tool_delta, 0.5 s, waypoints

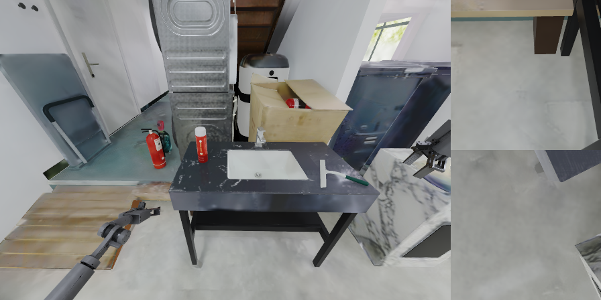R 726 383 469, -17 98 9, 47 0 88, 81. L -415 733 561, 3 64 77, 100 -1 -4, 81. Base. Camera 560, 0 53 85, 100 0 0

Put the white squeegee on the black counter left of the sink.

R500500500500500500500 L500500500 B522512500
